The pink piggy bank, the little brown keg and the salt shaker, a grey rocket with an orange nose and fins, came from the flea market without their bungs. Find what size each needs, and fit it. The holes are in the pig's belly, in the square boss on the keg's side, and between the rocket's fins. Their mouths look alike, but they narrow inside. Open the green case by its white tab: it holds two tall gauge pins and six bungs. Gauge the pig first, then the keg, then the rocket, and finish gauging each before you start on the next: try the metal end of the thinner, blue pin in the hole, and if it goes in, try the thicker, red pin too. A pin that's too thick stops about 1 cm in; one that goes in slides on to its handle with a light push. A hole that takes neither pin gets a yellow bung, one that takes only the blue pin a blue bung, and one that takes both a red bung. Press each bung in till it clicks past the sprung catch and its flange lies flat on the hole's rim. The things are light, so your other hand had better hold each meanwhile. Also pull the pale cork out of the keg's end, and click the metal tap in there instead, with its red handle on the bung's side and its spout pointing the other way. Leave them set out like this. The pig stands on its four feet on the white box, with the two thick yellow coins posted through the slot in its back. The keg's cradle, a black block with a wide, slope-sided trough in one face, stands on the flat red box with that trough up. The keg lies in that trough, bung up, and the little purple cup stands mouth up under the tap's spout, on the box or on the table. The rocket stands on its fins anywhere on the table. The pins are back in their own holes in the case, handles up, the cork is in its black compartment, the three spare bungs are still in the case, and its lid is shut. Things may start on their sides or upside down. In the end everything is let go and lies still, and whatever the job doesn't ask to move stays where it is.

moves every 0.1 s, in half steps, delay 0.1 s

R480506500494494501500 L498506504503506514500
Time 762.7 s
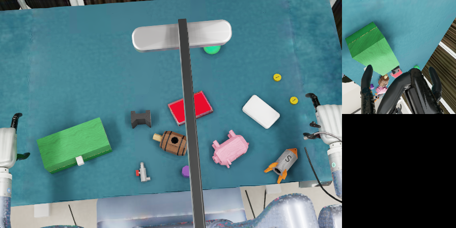C569 R599791356453576545498448586103e624721279 L395790341553568550488447584104e387720260

R460512498488486503500 L495512506505514529500
R444522494484480502472 L497522510507516533500
R437528489482478500472 L495530514507516533500
R455520491488484501491 L499522510504510519500
R457520487490486499500 L499518506502508516460
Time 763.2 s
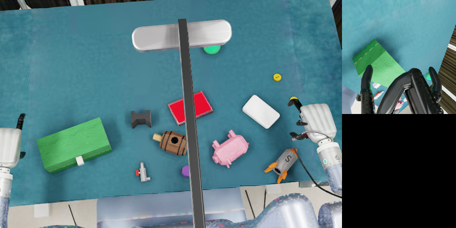C569 R588795354447580529487458590076e623718283 L393795343540578549510443582104e388726262

R448530482486484497500 L499520506504510523460
R438532481486482497500 L501524506504512523460
R440532480488484495500 L508522501504512521460
R438532477487484493500 L513518493506512523466
R436534477485486492500 L515516490506512523487
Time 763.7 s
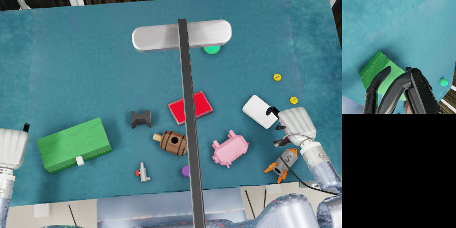C569 R574802350448584513473469591076e622718288 L392800343528583548529445578021e390733263

R461520488492492497500 L511510493503506512500
R461520486490490497500 L520506484503506514500
R452528481487486491500 L533506473506510523500
R448526480489486493500 L535508471504510519500
R457524483489488491500 L542506466504510519500
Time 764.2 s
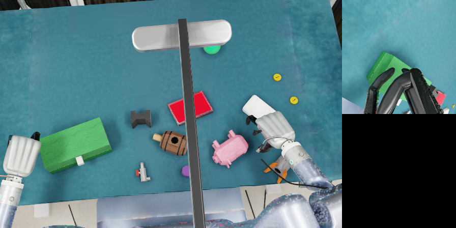C569 R562809346453588500461480590076e619719294 L397802339517585550545448573012e391736262

R459526486487488489500 L551504457503510524500
R461522488487488493500 L553506459502510518500
R471520491487488491500 L550508461504510519500
R479522494487486487500 L555512459506510521500
R480520496487486489500 L561516456504510519500
